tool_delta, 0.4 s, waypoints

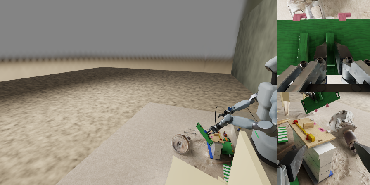R 1132 888 1739, -79 23 -56, -60 -13 79, 79. L 771 904 1391, -62 76 19, 36 50 -79, 12. Camera 1219, 0 28 96, 100 0 0

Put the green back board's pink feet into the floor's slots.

R500500500500500500501 L567455469503496550488
